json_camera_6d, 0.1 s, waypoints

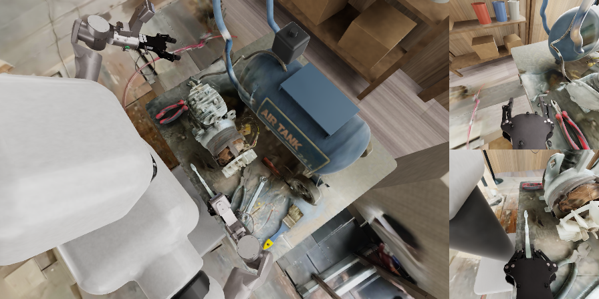R -44 168 853, -48 -47 74, 82 -53 20, 13. L -185 -375 871, 80 -5 60, 27 92 -28, 70. Camera 896, 0 -27 -96
{"right": {"position": [-0.044, 0.168, 0.853], "rotation": [-0.294, -0.705, -0.646, 0.825, -0.528, 0.201], "gripper": 0.013}, "left": {"position": [-0.185, -0.375, 0.871], "rotation": [0.542, -0.382, -0.749, 0.265, 0.923, -0.279], "gripper": 0.070}}

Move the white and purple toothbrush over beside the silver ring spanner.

{"right": {"position": [-0.023, 0.191, 0.825], "rotation": [-0.297, -0.704, -0.646, 0.823, -0.532, 0.201], "gripper": 0.000}, "left": {"position": [-0.185, -0.375, 0.871], "rotation": [0.542, -0.382, -0.749, 0.265, 0.923, -0.279], "gripper": 0.070}}
